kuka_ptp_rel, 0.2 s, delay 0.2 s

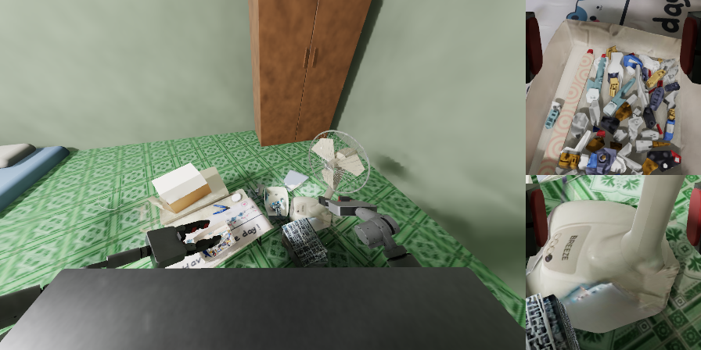R joints 103 -89 72 90 -12 -58 -158, 692 -423 151, 73 -3 -68, -2 -100 2, 106. L joints -57 -33 121 -106 10 -9 -36, 499 292 122, 53 -62 -58, -75 -66 1, 106. Torso joints 237. Base. Camera 134 -1 923, 71 1 -70, 0 -100 -1

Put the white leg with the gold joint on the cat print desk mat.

SET_base({forward 7.7, left -1.6, turn_left -0.20})
